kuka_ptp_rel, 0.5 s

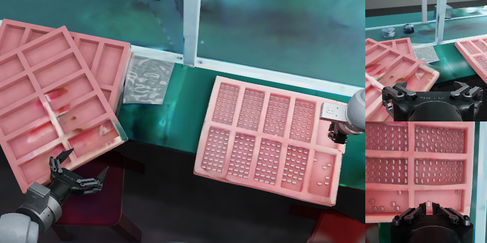R joints 25 46 -89 83 22 -32 -50, 534 -284 66, 13 0 -99, 99 -1 13, 13. L joints 130 -71 -75 -137 -29 31 30, 300 341 176, 78 -21 -59, -26 -96 -1, 102. Camera 102 57 1249, 30 6 -95, 21 -98 0

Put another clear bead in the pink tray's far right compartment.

R: PTP_REL {A1 -4.42, A2 7.62, A3 1.54, A4 -14.59, A5 0.45, A6 6.41, A7 1.42}
R: GRIP(7.8)
